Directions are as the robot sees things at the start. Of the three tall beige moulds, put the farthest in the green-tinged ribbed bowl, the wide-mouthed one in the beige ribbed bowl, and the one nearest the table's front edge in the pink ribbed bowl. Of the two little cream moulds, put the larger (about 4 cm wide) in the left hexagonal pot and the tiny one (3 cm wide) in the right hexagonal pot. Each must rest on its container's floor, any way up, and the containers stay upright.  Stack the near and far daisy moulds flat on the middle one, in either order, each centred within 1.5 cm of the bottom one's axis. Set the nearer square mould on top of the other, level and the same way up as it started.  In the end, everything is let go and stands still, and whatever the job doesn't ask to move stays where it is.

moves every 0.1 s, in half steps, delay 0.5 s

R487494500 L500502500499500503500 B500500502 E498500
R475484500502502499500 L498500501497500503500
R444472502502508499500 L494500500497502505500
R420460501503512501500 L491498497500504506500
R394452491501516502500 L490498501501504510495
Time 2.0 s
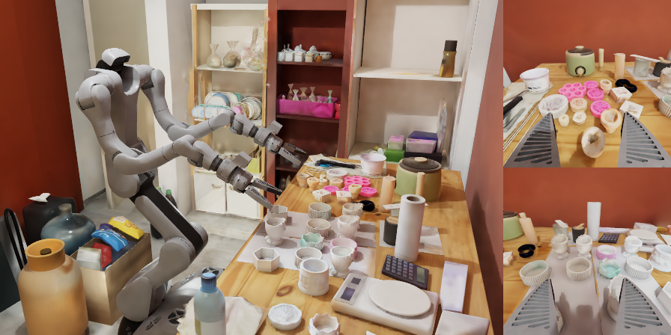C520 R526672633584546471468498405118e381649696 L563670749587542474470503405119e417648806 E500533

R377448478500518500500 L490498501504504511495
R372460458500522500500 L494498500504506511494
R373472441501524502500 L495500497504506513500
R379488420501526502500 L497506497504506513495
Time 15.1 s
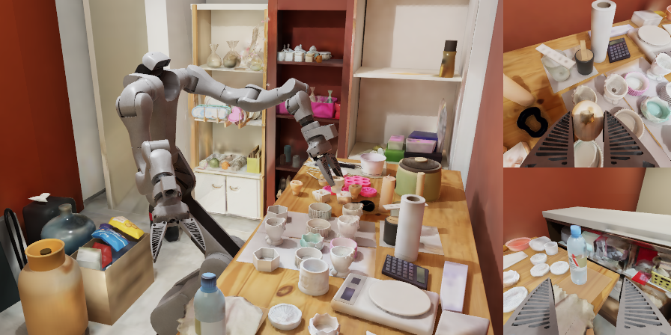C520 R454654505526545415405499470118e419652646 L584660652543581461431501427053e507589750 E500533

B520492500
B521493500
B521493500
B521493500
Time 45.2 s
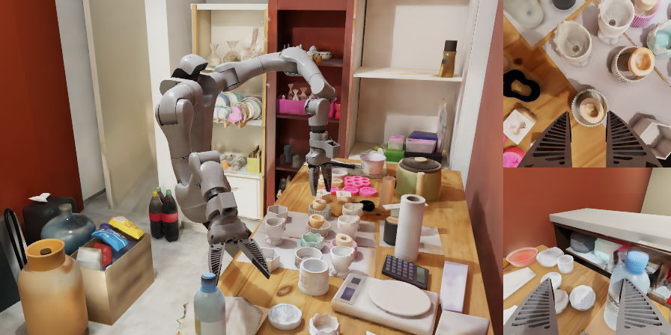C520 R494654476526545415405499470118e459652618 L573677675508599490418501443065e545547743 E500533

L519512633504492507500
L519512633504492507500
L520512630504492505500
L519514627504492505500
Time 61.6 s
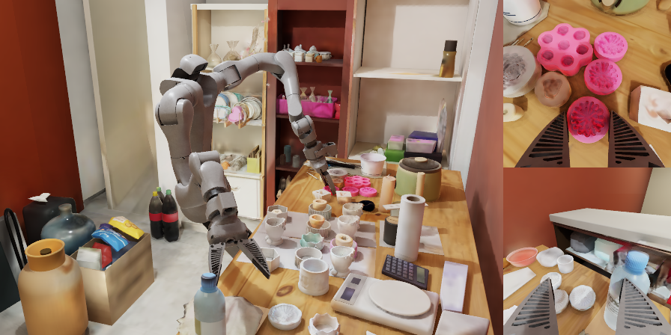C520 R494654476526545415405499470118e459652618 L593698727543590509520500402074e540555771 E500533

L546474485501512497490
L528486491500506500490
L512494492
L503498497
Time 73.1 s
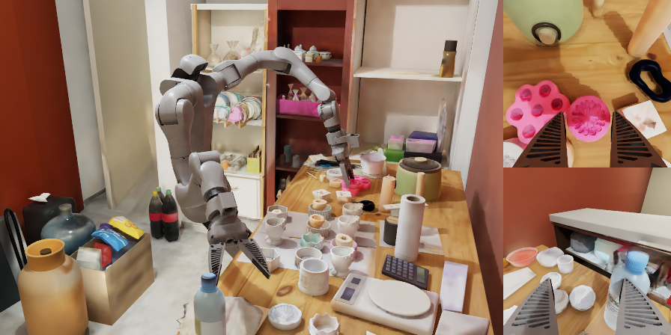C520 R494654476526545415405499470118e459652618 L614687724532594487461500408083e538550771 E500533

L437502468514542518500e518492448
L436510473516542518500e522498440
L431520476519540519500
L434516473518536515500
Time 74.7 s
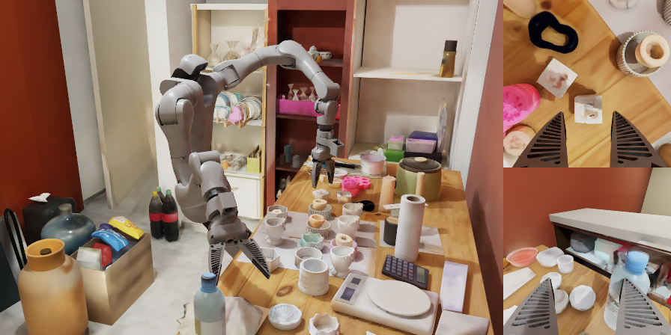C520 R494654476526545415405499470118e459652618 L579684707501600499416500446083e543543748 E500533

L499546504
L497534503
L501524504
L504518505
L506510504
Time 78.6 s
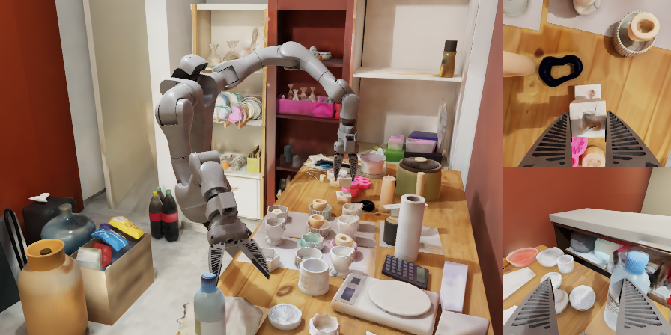C520 R494654476526545415405499470118e459652618 L603677707500600499400500509062e544544740 E500533

hold
L499504490500502500490
L499508479500504500490
L499524477500504500490
L498538480500504500490
L496538489
L496530495
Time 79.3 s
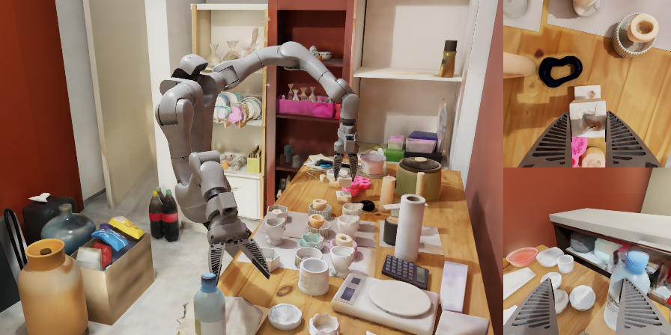C520 R494654476526545415405499470118e459652618 L603677705500600499400500509062e544544739 E500533

L499520496
L499514496
L499508498498500501514
L499502498498500501508
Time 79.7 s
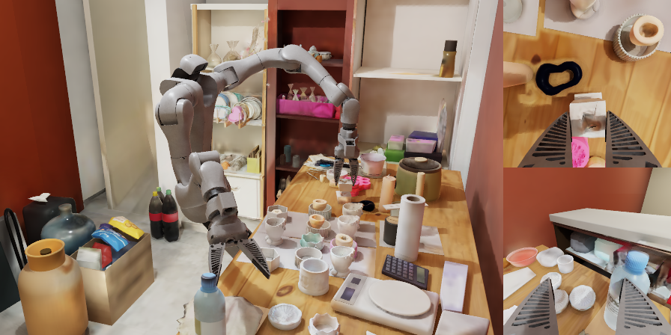C520 R494654476526545415405499470118e459652618 L603683702500600499401500512062e545547736 E500533

L501500497499500498505
hold
hold
hold
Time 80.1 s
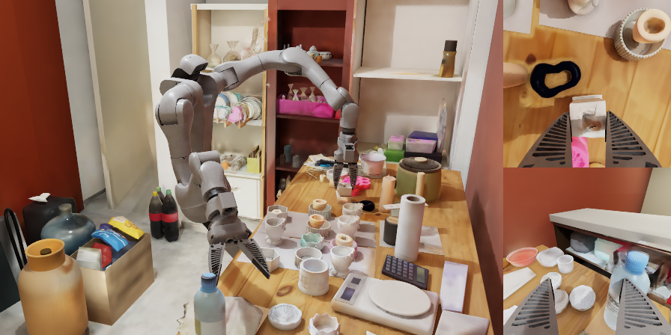C520 R494654476526545415405499470118e459652618 L603686702500600499401500512064e546549736 E500533

hold
hold
hold
hold
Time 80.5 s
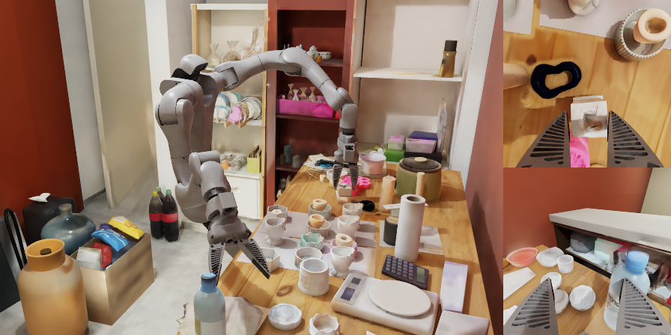C520 R494654476526545415405499470118e459652618 L603686702500600499401501512070e546549736 E500533

L498484501
L498468501
L496452525501492502500
L490444547501484502500
L488462567498466501500
L485480576497452499500
L485498581497448499494
L486504572497448499494e492512577
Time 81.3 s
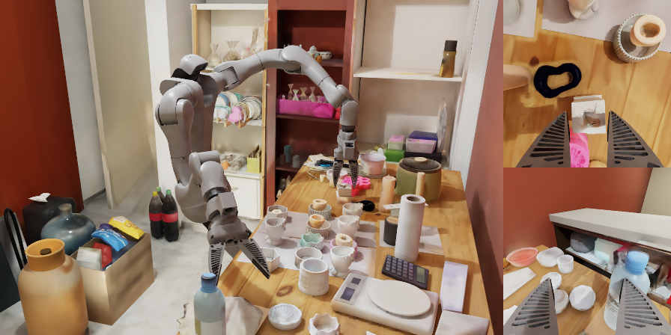C520 R494654476526545415405499470118e459652618 L602681703500600498401500510070e544546739 E500533

L487508563498448501495e494520571
L480516568499446503500
L481518565498446501500
L485516564498448501500
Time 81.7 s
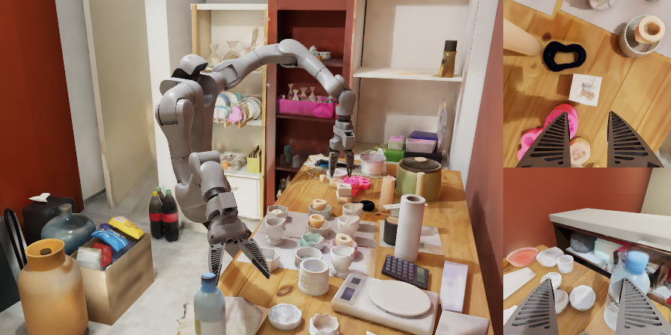C520 R494654476526545415405499470118e459652618 L599676717501600497402500481067e542542751 E500533

L485516562498448501494
L489514563499446498494
L490514564499446498495e478502541
L492514566499446498500e473498540
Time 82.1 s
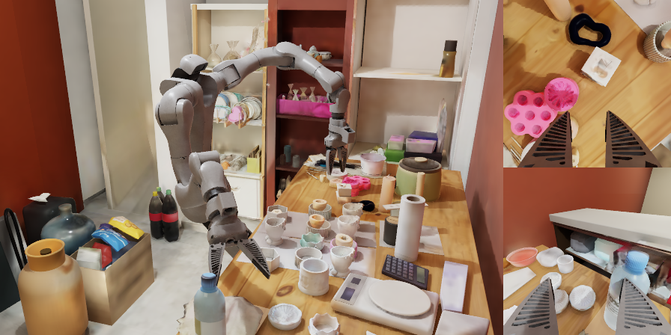C520 R494654476526545415405499470118e459652618 L596677728504600496416501445062e539545764 E500533

L507500559499448492500
L498506564498448494500
L490510566499450496500
L492510570498452494500
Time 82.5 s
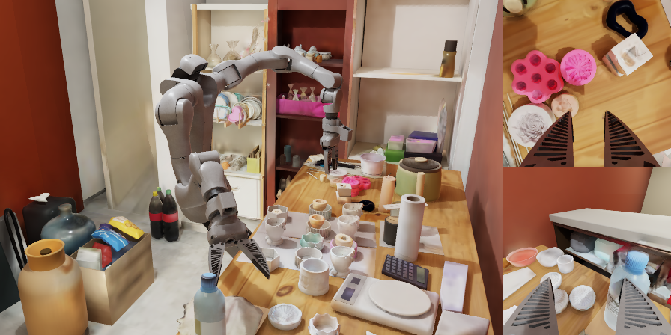C520 R494654476526545415405499470118e459652618 L590681740504600497443499418056e536549775 E500533

L494508552499466496500
L496504533497480497500
L499502517499492498500
L500502506e499492498
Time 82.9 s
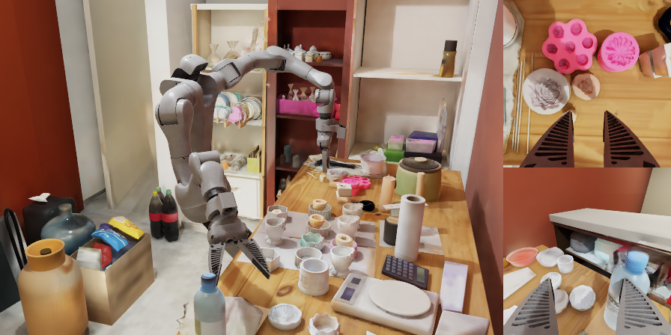C520 R494654476526545415405499470118e459652618 L589682753508600499477501403055e529551784 E500533

L501502504e504490492
L508496499
L504498499
hold
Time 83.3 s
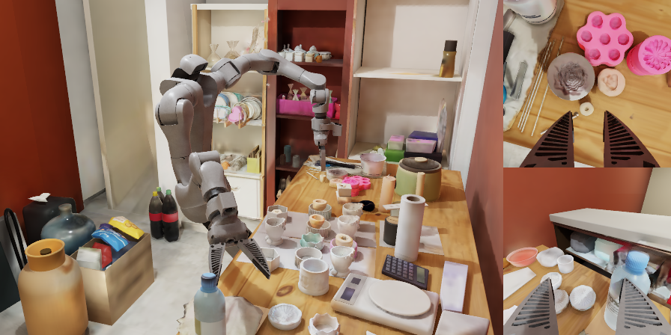C520 R494654476526545415405499470118e459652618 L588683761510600499493500400055e524553791 E500533

hold
hold
hold
L500514500
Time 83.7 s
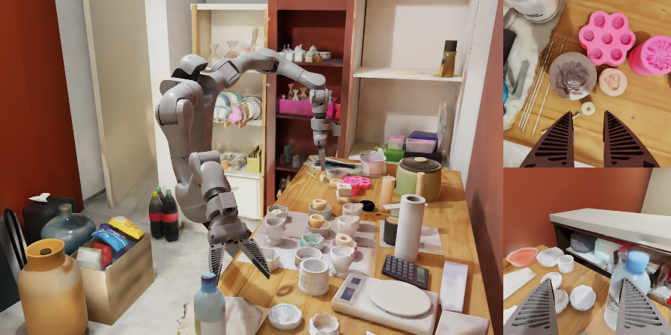C520 R494654476526545415405499470118e459652618 L588684761510600500493501400055e524553791 E500533

L502528499
L501544504
L503552503
L502544506
L502534506
L504522505
L504514505
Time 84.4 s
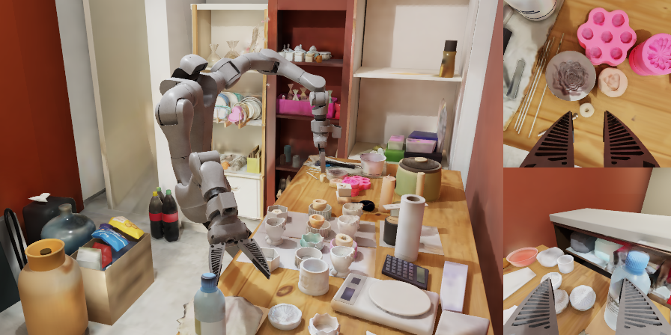C520 R494654476526545415405499470118e459652618 L588688760510599499493500400055e525554790 E500533

L506506504
L505502503
L505500503
L503500503
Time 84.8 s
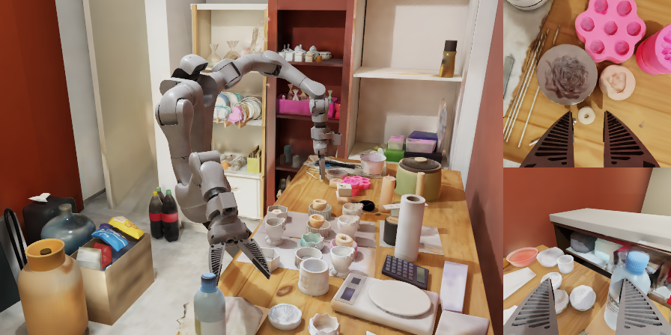C520 R494654476526545415405499470118e459652618 L588695760510600499494500400055e528556788 E500533

L503500503
L503500503
hold
hold
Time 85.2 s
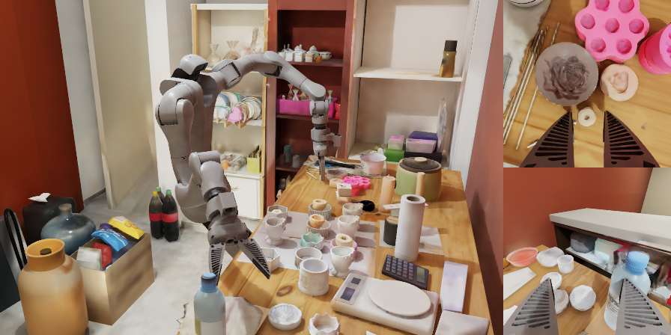C520 R494654476526545415405499470118e459652618 L588696760510600500494500400055e529556788 E500533

hold
L501500502500498500461
L500500500500498500461
L500500500500500500481
L499500498498500501485
L499500498498500501485
L498500501500500500485
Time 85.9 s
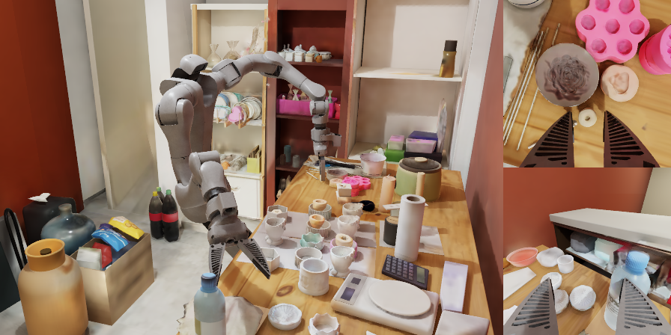C520 R494654476526545415405499470118e459652618 L588696761510599500494501400034e528556788 E500533

L498484501
L500470500
L499436496
L497410497500504500490
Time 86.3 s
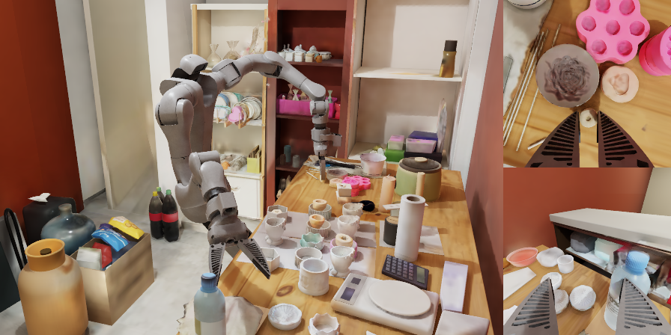C520 R494654476526545415405499470118e459652618 L589696761510599500494500400031e528556788 E500533

L498392482499510496490
L494388470496512495490
L484404446496514495490
L476422432498514494490
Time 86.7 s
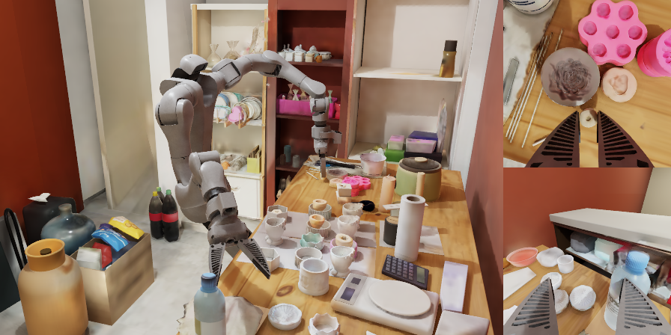C520 R494654476526545415405499470118e459652618 L588690761510600500494501400031e526554790 E500533

L464450409498516494490e484454490
L458468392497518492490e493448479
L457476382497522491490
L450490380497524491490
